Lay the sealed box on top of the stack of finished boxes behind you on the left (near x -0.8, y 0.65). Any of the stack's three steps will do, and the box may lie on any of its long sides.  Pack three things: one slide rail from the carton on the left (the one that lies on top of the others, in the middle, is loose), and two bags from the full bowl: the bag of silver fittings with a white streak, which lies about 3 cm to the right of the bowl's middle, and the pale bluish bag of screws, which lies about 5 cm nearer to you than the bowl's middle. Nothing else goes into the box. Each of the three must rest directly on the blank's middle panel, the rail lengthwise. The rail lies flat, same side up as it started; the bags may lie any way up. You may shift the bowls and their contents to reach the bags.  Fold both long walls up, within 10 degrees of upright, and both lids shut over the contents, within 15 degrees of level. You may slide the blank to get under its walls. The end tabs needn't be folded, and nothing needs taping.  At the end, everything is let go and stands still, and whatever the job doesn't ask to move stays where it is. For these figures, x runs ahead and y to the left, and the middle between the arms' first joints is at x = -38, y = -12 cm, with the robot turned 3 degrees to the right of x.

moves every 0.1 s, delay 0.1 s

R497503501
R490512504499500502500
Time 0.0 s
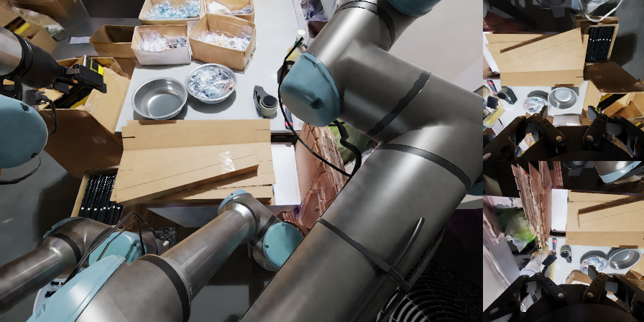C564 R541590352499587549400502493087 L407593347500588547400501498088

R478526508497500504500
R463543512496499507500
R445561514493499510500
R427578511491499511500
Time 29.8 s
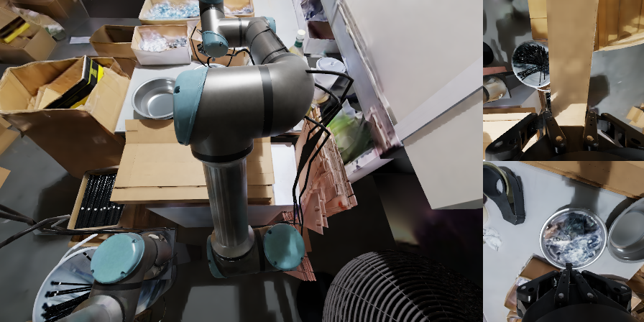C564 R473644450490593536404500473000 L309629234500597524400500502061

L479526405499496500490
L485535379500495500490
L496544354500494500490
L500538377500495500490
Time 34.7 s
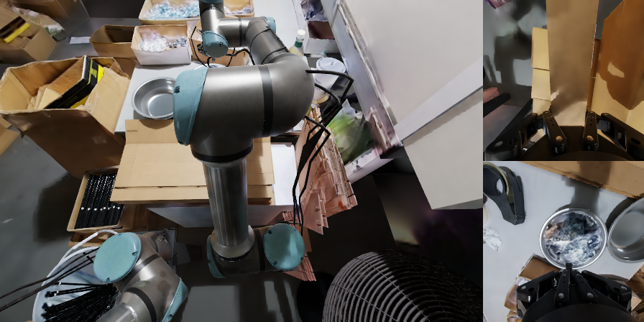C564 R473644450490593536404500473000 L333694120496596526401501484061

L500497499
L500497499
L500497499
L500498499
L500498499
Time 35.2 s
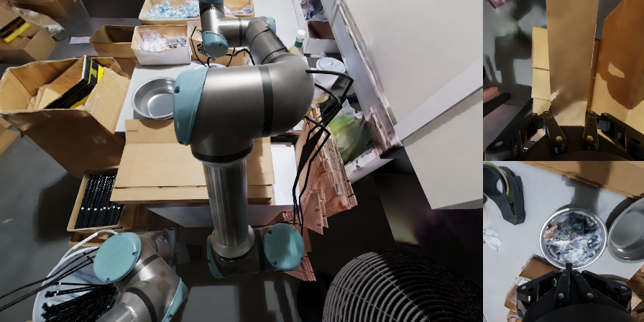C564 R473644450490593536404500473000 L333693120497596526401501484061

hold
L500500499
L500502500
L500503500
L500504500
L500505500
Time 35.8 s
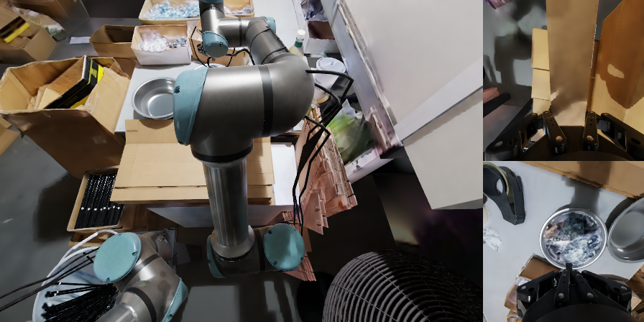C564 R473644450490593536404500473000 L333693119496597526401500484061

L501507501
L501508501
L501508501
L501509502
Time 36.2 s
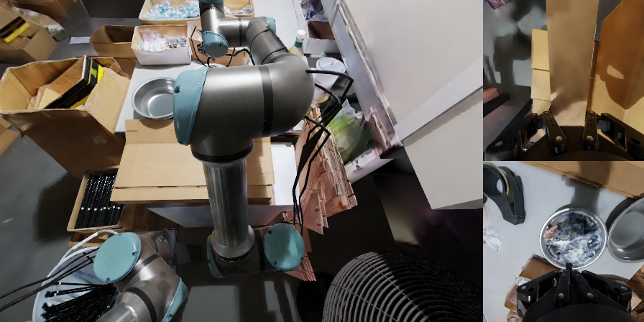C564 R473644450490593536404500473000 L333693119496597525401500484061

L501509502
L501509502
L501509502
L501508502
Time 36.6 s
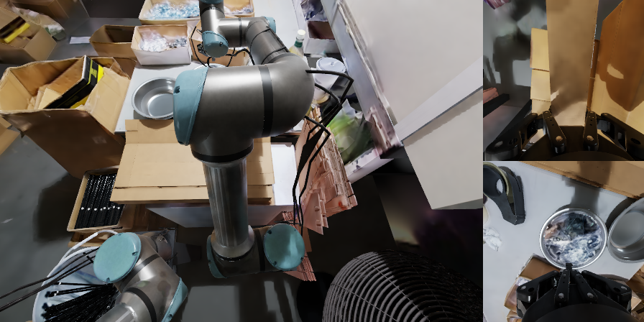C564 R473644450490593536404500473000 L333694119496597525401500484061

L501507502
L501506501
L501505501
L501504501
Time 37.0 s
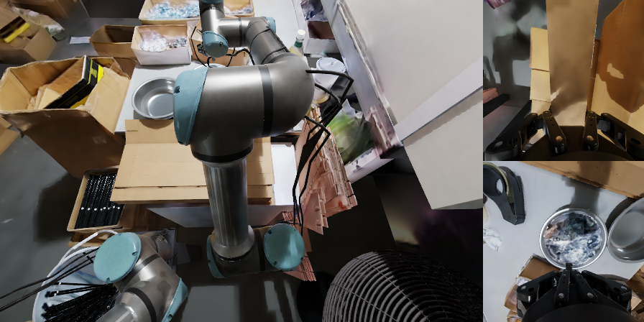C564 R473644450490593536404500473000 L333695119496597526401500484061

L501504501
L501503501
L501503501
L501503501
L501503501
L501502501
L501502501
L501502501
L501502501
L501502501
L501502501
L501502501500500500520
L501502501500500500520
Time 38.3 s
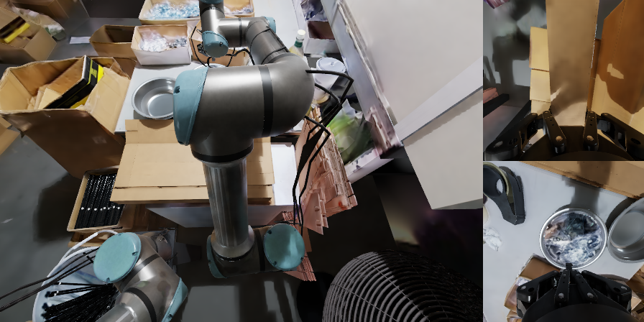C564 R473644450490593536404500473000 L333695119496597526401500484061

L501502501500500500520
L501502501500500500520
L501495501500500500520
L501489501500500500507
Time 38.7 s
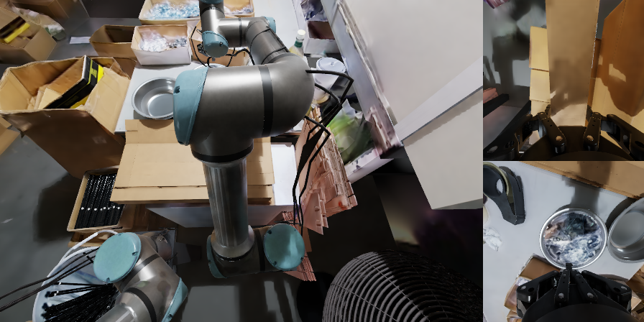C564 R473644450490593536404500473000 L333696119496597526401500484081

L501482501
L500477500
L500479500
L500478499
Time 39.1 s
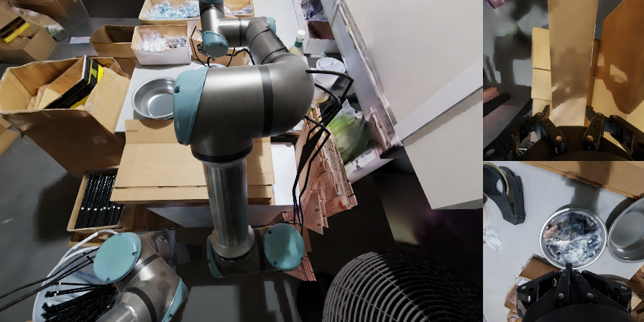C564 R473644450490593536404500473000 L333692120496597526401500484080

L500477499
L500475499
L500474499
L500478499
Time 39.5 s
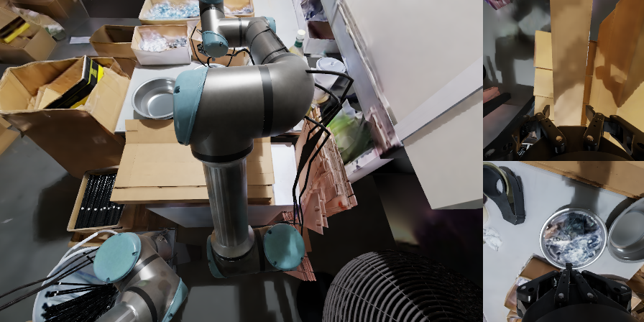C564 R473644450490593536404500473000 L333688120496597526401500484080

L500484500
L499489500
L499493500
L499495499
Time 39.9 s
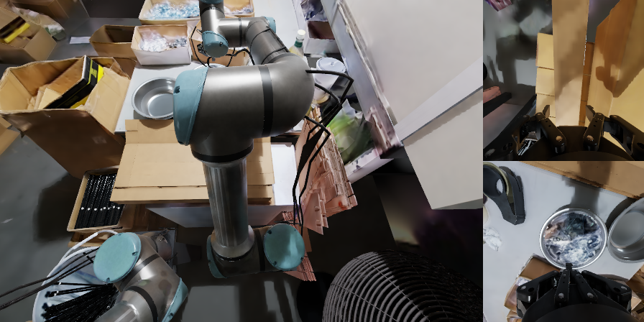C564 R473644450490593536404500473000 L333685120496597526401500484080

L499496499
L499496499
L500497500
L500498500
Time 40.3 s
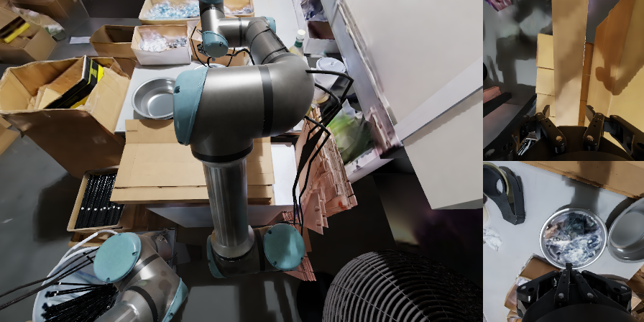C564 R473644450490593536404500473000 L333684119496597526401500484080

hold
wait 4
L495496509500501499500
L483482534497501498500
L470463570494502496500
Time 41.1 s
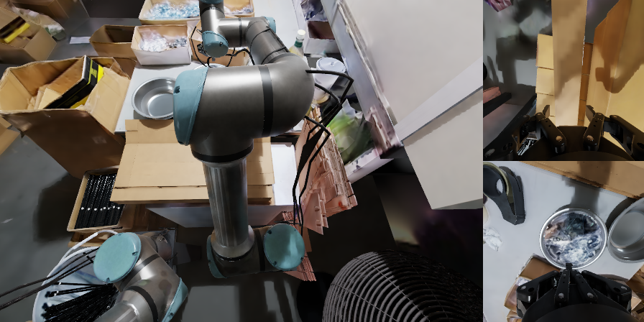C564 R473644450490593536404500473000 L332683121496597525401500484080

L460445610490503494500
L467452597491503495500
L471446622489503496500
L482461592492503497500
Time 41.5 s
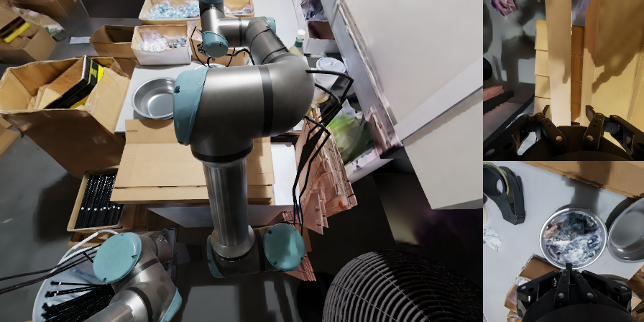C564 R473644450490593536404500473000 L324671144501598518401503486080

L489458613489503498500
L500459625488503499500
L503468602490502500500
L513472604489502502500
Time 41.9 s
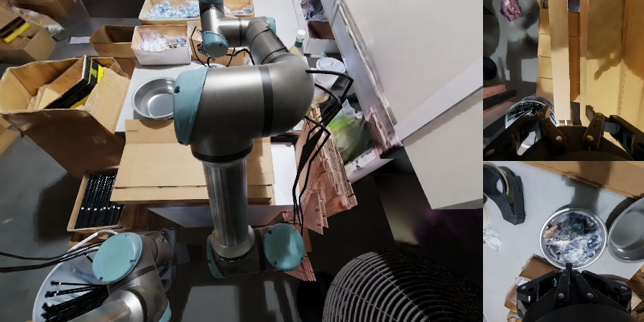C564 R473644450490593536404500473000 L321661171503600510401504489080

L518480591490502502500
L518486574492502503500
L515491552494501502500
L510496531496501501500
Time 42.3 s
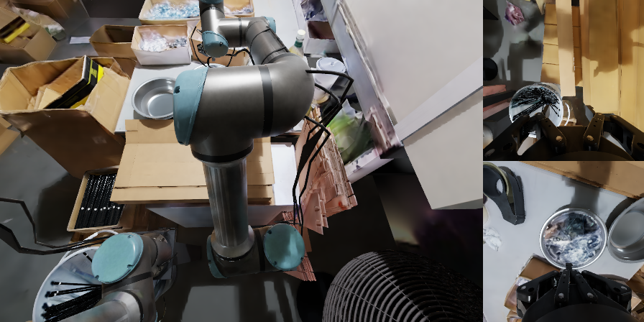C564 R473644450490593536404500473000 L325656192501600502400501490080

L506498516
L503500507
L501500503
hold
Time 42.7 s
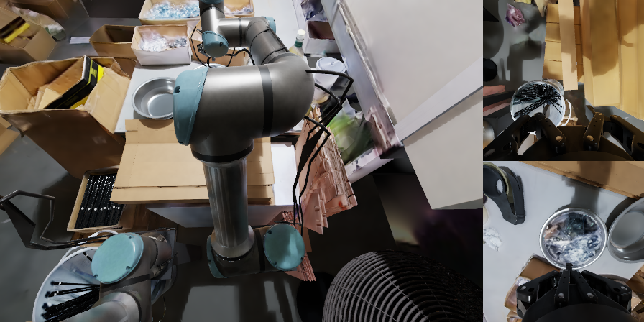C564 R473644450490593536404500473000 L327655195500600500400500491080

hold
L497502505
L489506518
L478512540501500499500
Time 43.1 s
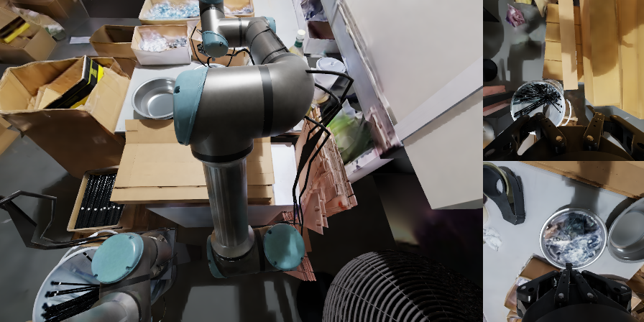C564 R473644450490593536404500473000 L326655196500600500400500491080

L466520566501501498500
L457528595501501496500
L455535623501502495500
L465529603500501496500
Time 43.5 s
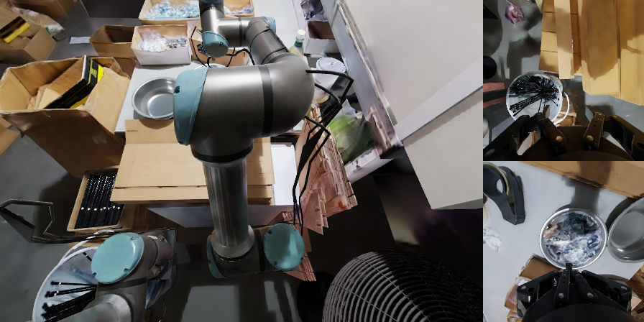C564 R473644450490593536404500473000 L318660213502600500400502491080

L471533621500502495500
L481537636499502495500
L488530611499502496500
L498534628498502495500
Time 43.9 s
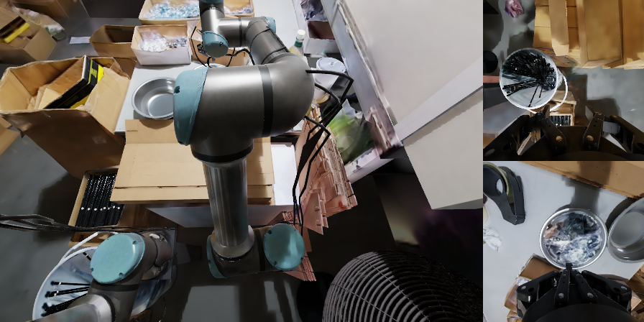C564 R473644450490593536404500473000 L311668243506600500400506493080

L511537638496502495500
L512530612497501496500
L524533621496501496500
L535534621495502496500
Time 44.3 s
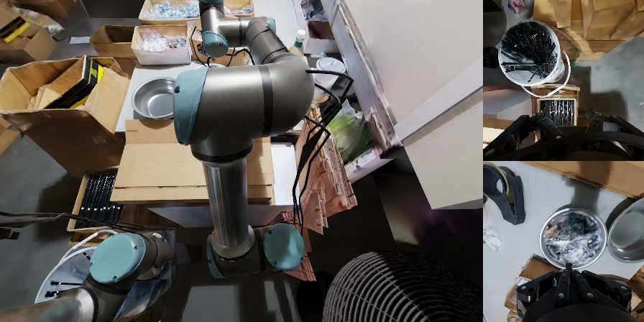C564 R473644450490593536404500473000 L313676272510599497401509494080

L531528595496501497500
L539528595496502498500
L542527587496501498500
L543525579496501499500
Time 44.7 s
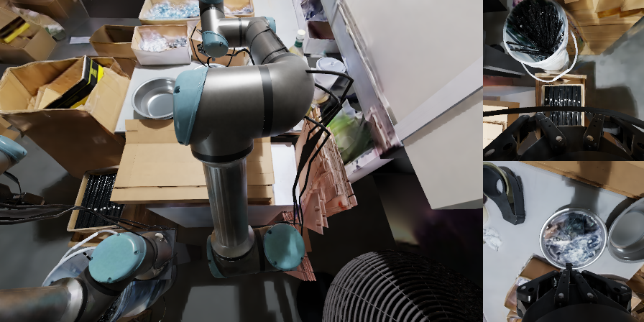C564 R473644450490593536404500473000 L322682297512599493401511495080

L537520562496501499500
L526514542
L516509524
L508505512
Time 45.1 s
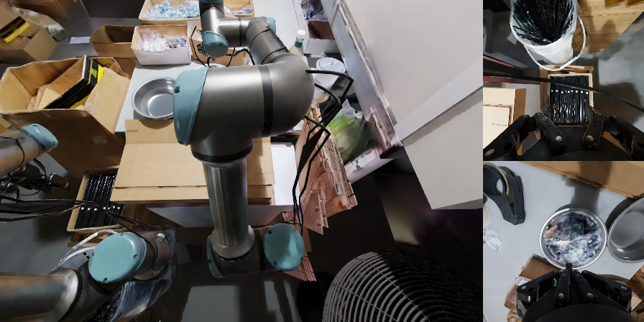C564 R473644450490593536404500473000 L330687311512599490401512495080

L503503506
L501502503
L500502501
hold
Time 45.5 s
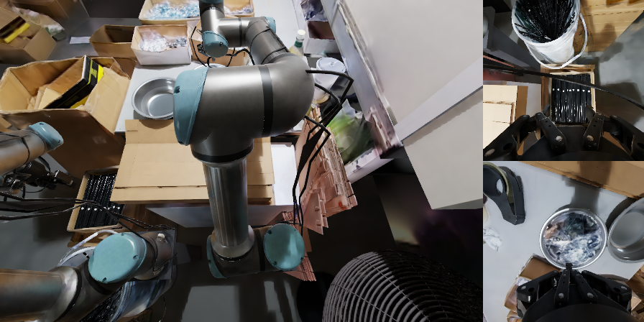C564 R473644450490593536404500473000 L331687312512599490401512495080

hold
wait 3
L498506502
L495527507
L492556513
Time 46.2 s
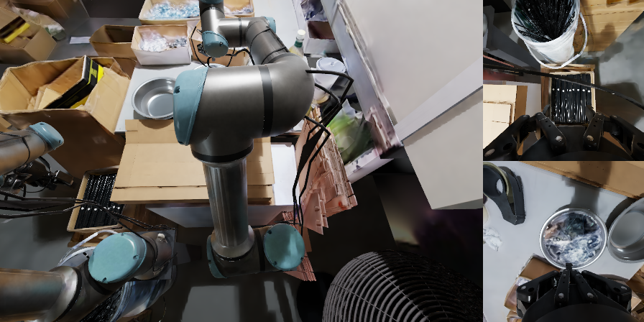C564 R473644450490593536404500473000 L331689313512599490401512495080

L491588516
L493615515
L499632510
L501606505
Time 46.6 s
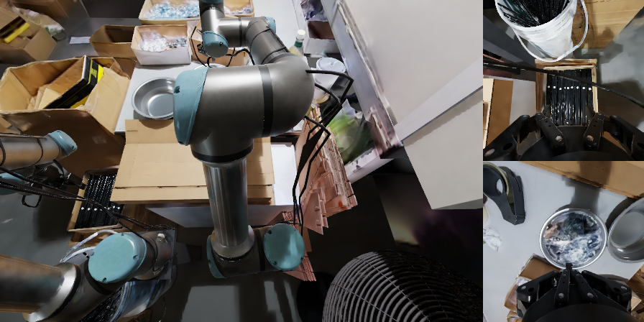C564 R473644450490593536404500473000 L328710317512599490401512495080

L507603499
L510592494
L511576492
L509554493
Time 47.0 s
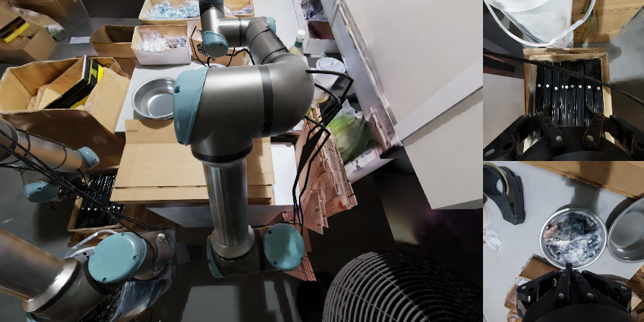C564 R473644450490593536404500473000 L329734317512599490401512495080

L507533495
L504517497
L503508498
L502504498
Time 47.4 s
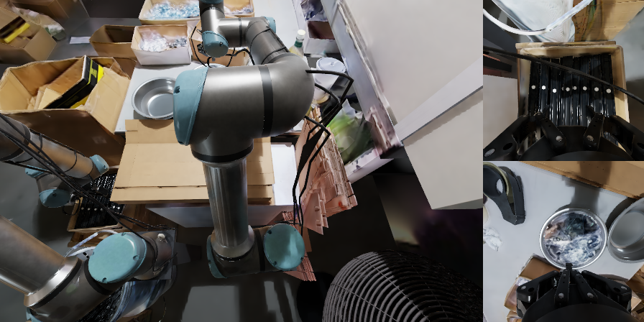C564 R473644450490593536404500473000 L330742316512599490401512495080

L502502499
hold
hold
hold
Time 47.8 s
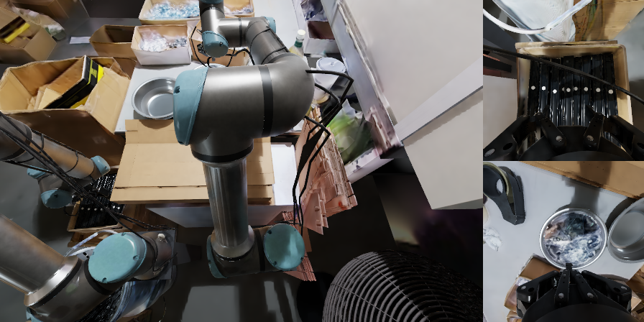C564 R473644450490593536404500473000 L331743316513599490401512495080

hold
hold
hold
L499498500
L499498501
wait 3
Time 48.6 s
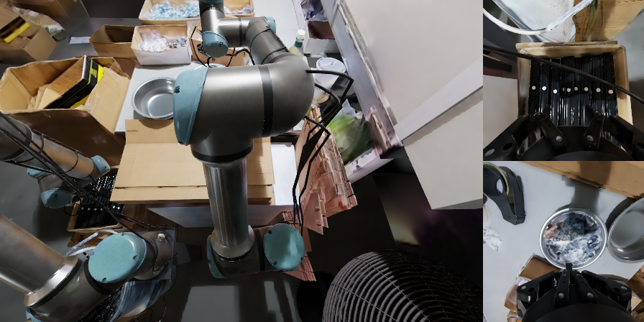C564 R473644450490593536404500473000 L331743316513599490401512495080

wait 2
L499504500500500500472
L499508500500500500472
L499510499500500500472
L500513499
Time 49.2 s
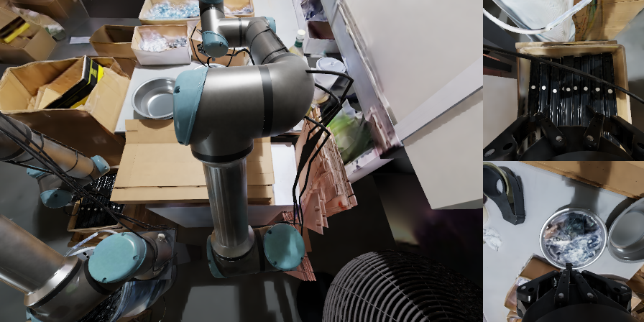C564 R473644450490593536404500473000 L331743316512599490401512495077

L501511499500500500479
L501511499500500500494
L501510499
L501510499
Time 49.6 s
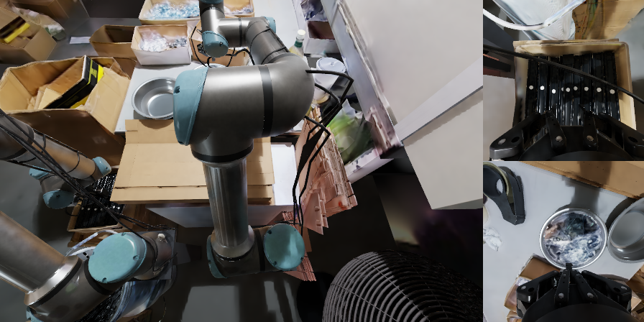C564 R473644450490593536404500473000 L331746316512599490401512495052

L501510499
L501509499
L501509499
L500508499
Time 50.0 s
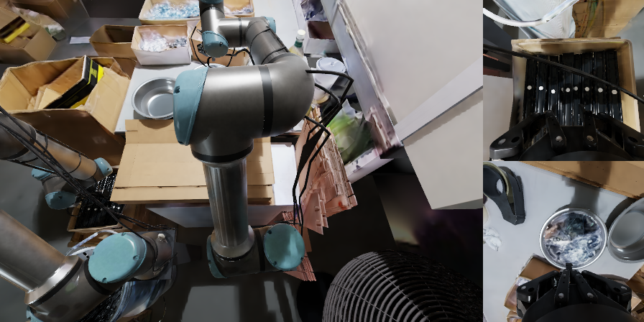C564 R473644450490593536404500473000 L331748316512599490401512495052

L500507499
L500507499
L501506499
L501506499
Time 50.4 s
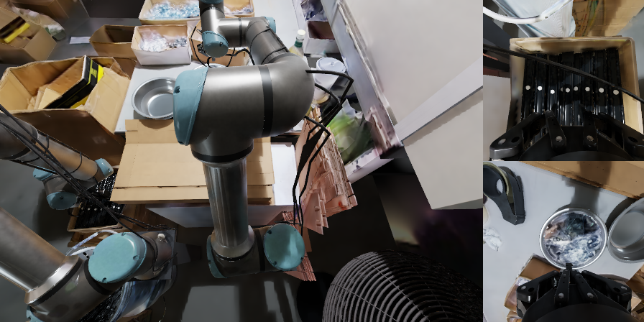C564 R473644450490593536404500473000 L331749316512599490401512495052

L501506499
L501506499
L501506499
L501506499
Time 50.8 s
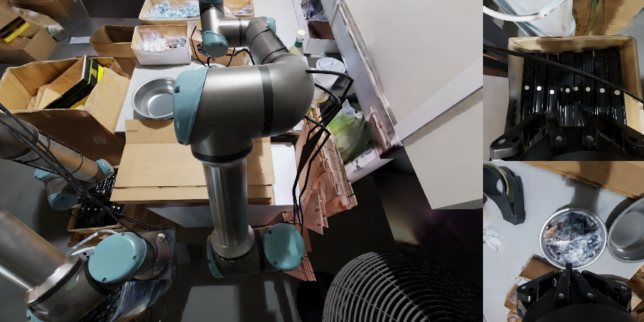C564 R473644450490593536404500473000 L331750316512599490401512495052

L501506499
L500506500
L500505500
L500504500
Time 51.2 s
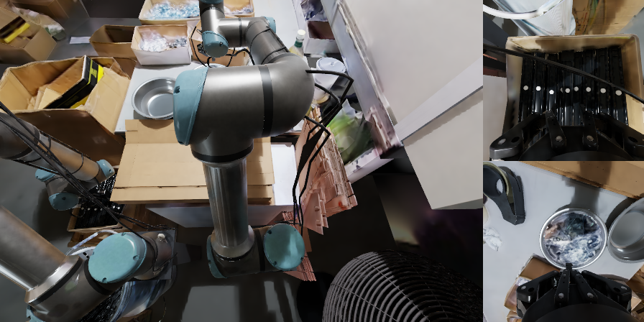C564 R473644450490593536404500473000 L331751316512599490401512495052

L501503499
L501503499
L501502499
hold
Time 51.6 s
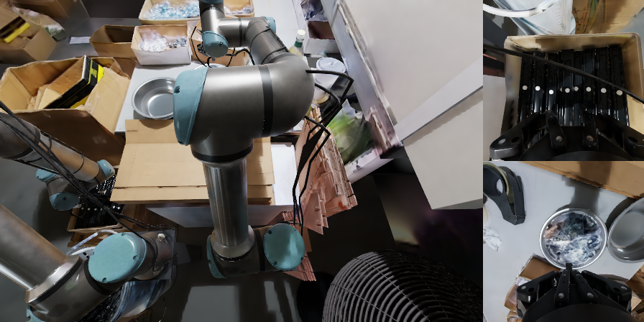C564 R473644450490593536404500473000 L331752316512599490401512495052

hold
hold
L500500500500500500460
L500499500500500500460
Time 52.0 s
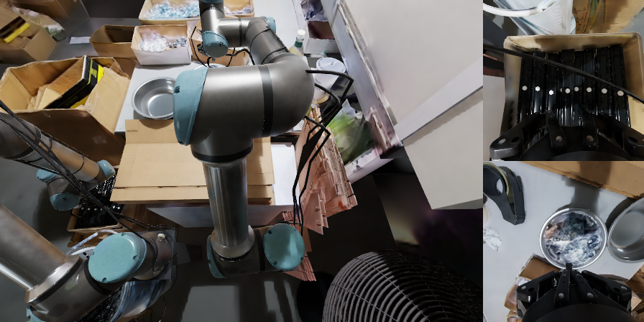C564 R473644450490593536404500473000 L331752315512599490401512495052

L500499500500500500460
hold
L500499500500500500460
L500499500500500500470
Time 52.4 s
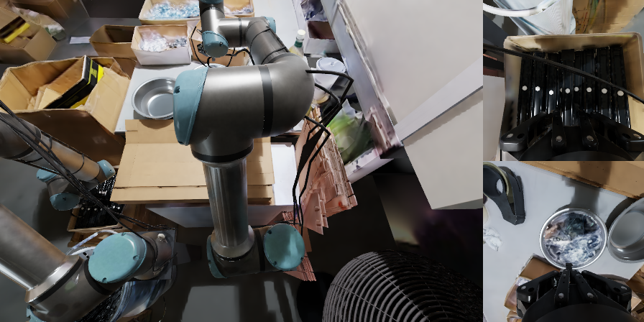C564 R473644450490593536404500473000 L331752315512599490401512495028

L500499500500500500473
L500498500500500500473
L500493500500500500473
L500487499
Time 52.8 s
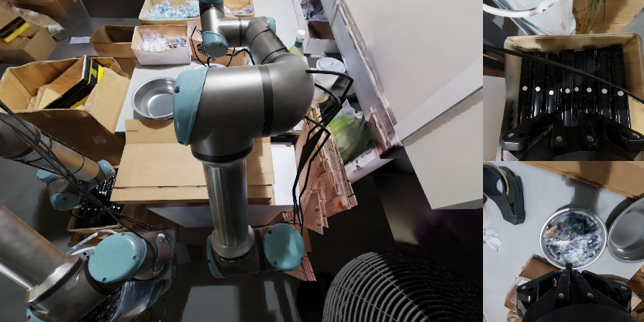C564 R473644450490593536404500473000 L331752315512599490401512495028

L500482499
L500479498
L500477498
L500476498
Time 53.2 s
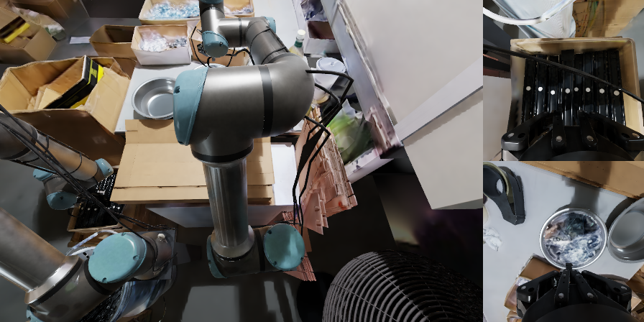C564 R473644450490593536404500473000 L331747315512599490401512495028

L500476498
L500479498
L500485499
L499491499
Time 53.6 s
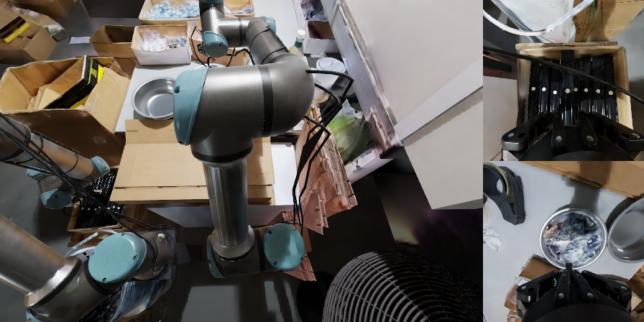C564 R473644450490593536404500473000 L331742315512599490401512495028

L499496499
hold
hold
hold
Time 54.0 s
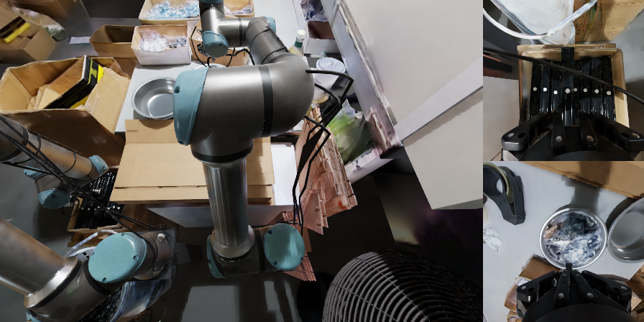C564 R473644450490593536404500473000 L331741314512599490401512495028

hold
L500495502
L498482506500502500490
L497461512500503500490
L497436518500505500490
L498412521501507500490
L502392520501508500490
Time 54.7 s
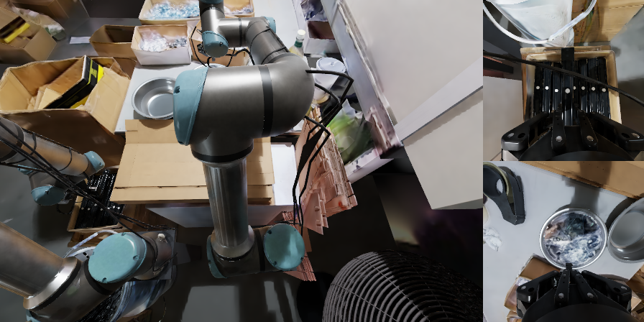C564 R473644450490593536404500473000 L330730317512599489401512498028

L508379516500509500490
L514372509500510500490
L513401505500508500490
L517404499500508500490
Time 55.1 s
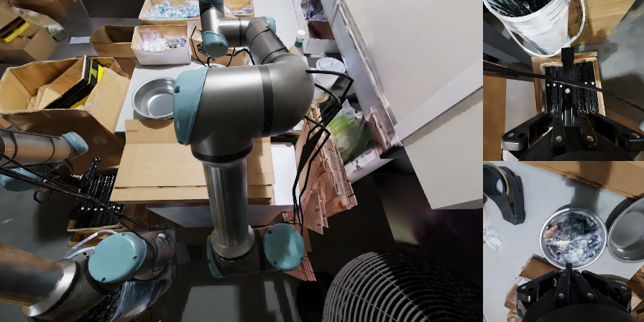C564 R473644450490593536404500473000 L332702321512599489401512506028

L519412494500507500490
L519419491500506500490
L517434491500505500490
L512455493500503500490
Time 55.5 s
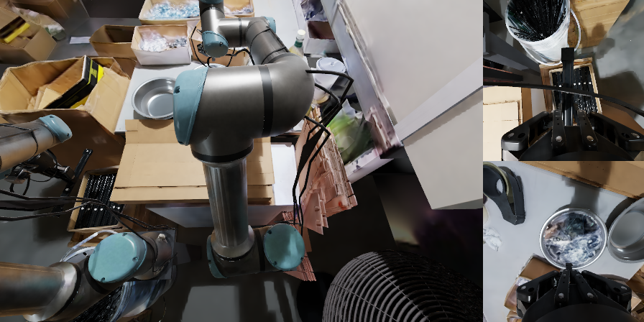C564 R473644450490593536404500473000 L336682319511599488401512511028

L508473496
L504486498
L502493500
L501497501
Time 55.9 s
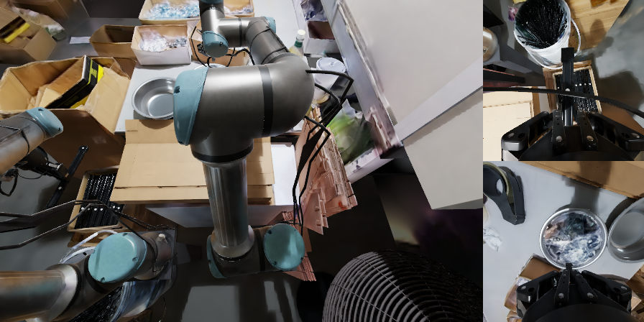C564 R473644450490593536404500473000 L338675318511599488402512512028

hold
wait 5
L503501503500502500490
L512503514500508500490
L527506530501517500490
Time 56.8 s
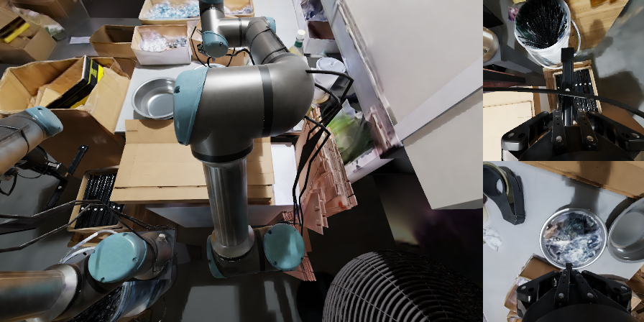C564 R473644450490593536404500473000 L338675319511599488402512513028

L547509548501528500490
L568513563501539500490
L590516574500548500490
L609519578500555500490
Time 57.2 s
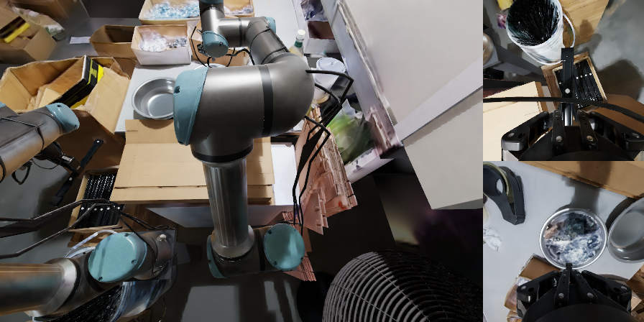C564 R473644450490593536404500473000 L350677331507599487408512537027

L590515559500544500490
L601516555500548499490
L611517549500551499490
L625518545500556499490
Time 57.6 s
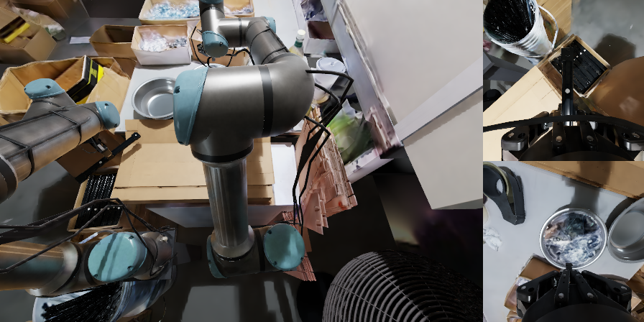C564 R473644450490593536404500473000 L375680347502599485430512571027

L601515532500545500490
L605515525500545500490
L602514516500543500490
L600513510499542500490
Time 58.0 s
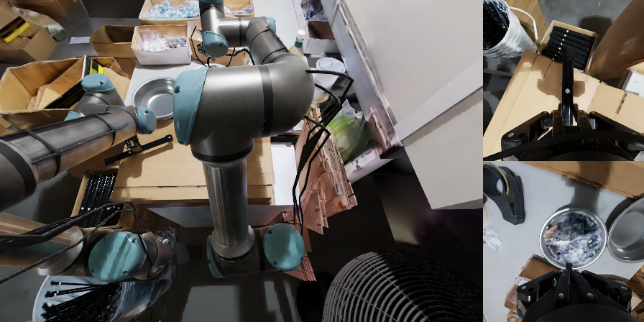C564 R473644450490593536404500473000 L401684355496599486464512593027

L591512505499538500490
L570510501499530500490
L547507499499520500490
L527505498500512500490
